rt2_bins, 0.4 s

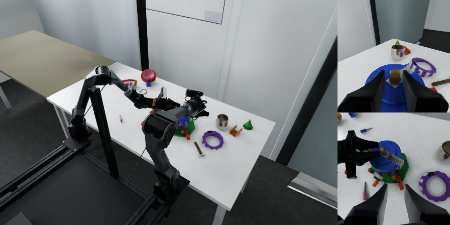R 322 -206 219, 51 40 -76, 45 -88 -15, 26. L 403 -75 148, 62 -75 -23, -77 -64 -2, 29. Camera -458 -636 948, 63 45 -63, 59 -81 1

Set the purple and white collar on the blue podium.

0 128 128 128 128 128 128 187 123 134 132 128 128 128 181
